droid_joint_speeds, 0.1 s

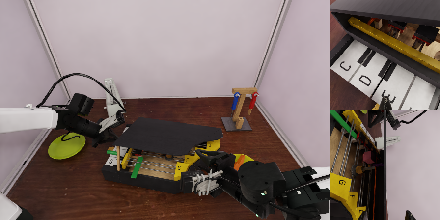R joints 88 59 30 9 49 -59, 137 -104 213, 77 59 -23, 33 -7 94, 43. L joints -21 91 56 -23 33 43, 318 184 104, 22 -67 -71, -95 -30 -1, 0. Camera -163 -8 630, 78 -1 -62, -2 -100 -1

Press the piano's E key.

[0.00, 0.00, 0.00, 0.00, 0.00, 0.00, 0.54, 0.10, 0.45, 0.52, -0.72, 0.33, 0.14, 1.00]
